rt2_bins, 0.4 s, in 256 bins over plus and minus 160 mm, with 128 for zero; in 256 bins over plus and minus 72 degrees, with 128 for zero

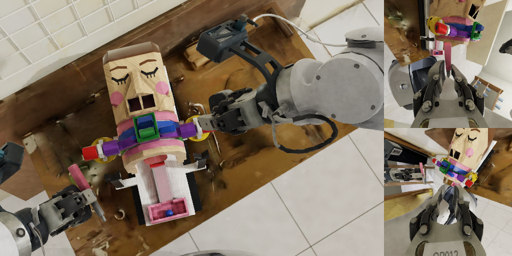R 367 -74 396, 19 66 -73, 40 -73 -56, 24. L 311 131 332, 32 -58 -74, 13 -75 65, 13. Camera 175 1 1114, 25 -6 -97, -25 -97 0

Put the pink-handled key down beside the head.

0 137 93 128 129 120 129 206 146 151 112 140 135 144 255
